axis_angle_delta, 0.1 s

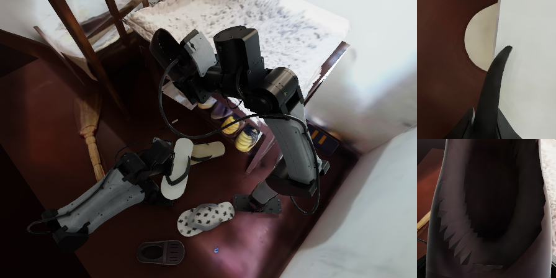R 215 59 515, 53 74 -41, 83 -55 9, 70. L 120 160 109, 41 -16 -90, -14 -98 11, 15. Camera -154 -14 871, 47 1 -88, 6 -100 2

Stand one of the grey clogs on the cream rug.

right position: 1.3 -4.6 2.4; rotation: 0.38 -0.11 -0.92 10.1; gripper: 2.9
left position: -0.6 -0.8 0.7; rotation: 0.51 -0.78 0.37 2.6; gripper: 0.0
